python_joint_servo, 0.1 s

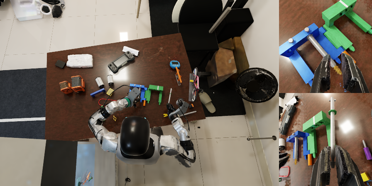R joints 17 -35 -12 -40 95 29 -29, 241 -190 93, 84 20 -51, -24 -70 -67, 7. L joints -47 48 -38 -22 -66 55 9, 294 9 83, 46 -62 -63, -80 -60 0, 20. Camera 1 -12 1078, 31 2 -95, 1 -100 -1
right.servo_j([0.303, -0.606, -0.210, -0.698, 1.666, 0.503, -0.505])
right.gripper.move(0.007)
left.servo_j([-0.818, 0.832, -0.655, -0.383, -1.151, 0.959, 0.151])
left.gripper.move(0.020)

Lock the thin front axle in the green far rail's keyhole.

right.servo_j([0.360, -0.484, -0.108, -0.672, 1.481, 0.477, -0.293])
right.gripper.move(0.000)
